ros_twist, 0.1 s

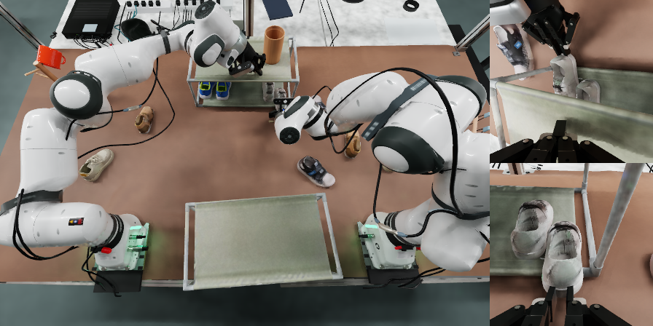R 562 -154 35, 75 -6 -66, -3 -100 6, 16. L 641 -42 204, 11 -51 -85, 6 86 -51, 0. Camera -50 18 932, 35 1 -94, -1 -100 -1

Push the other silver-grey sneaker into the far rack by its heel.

right_twist: {linear: {x: 0.054, y: 0.001, z: 0.006}, angular: {x: -0.52, y: -0.04, z: 0.00}}
right_gripper: {position: 0.016}
left_twist: {linear: {x: 0.000, y: 0.000, z: 0.000}, angular: {x: 0.00, y: 0.00, z: 0.00}}
left_gripper: {position: 0.000}
